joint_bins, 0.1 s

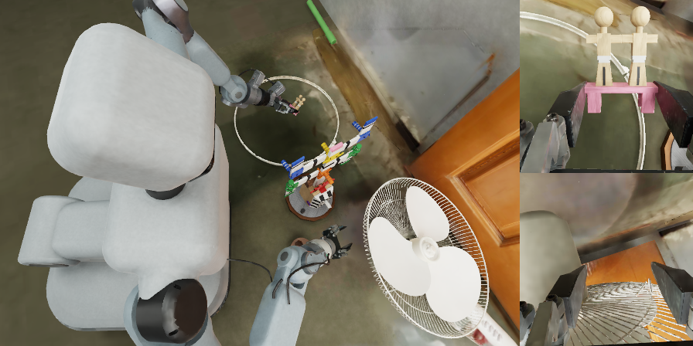R joints 147 -47 137 114 -101 8 -47, 461 -16 281, 70 36 -62, -26 93 24, 57. L joints 142 -18 -49 -103 -104 -26 2, 321 530 243, 81 10 -58, 37 -85 37, 55. Camera 159 -190 1290, 1 38 -93, 100 -3 0

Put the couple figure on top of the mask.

128 128 128 128 128 128 128 146 130 125 128 125 141 120 133 37
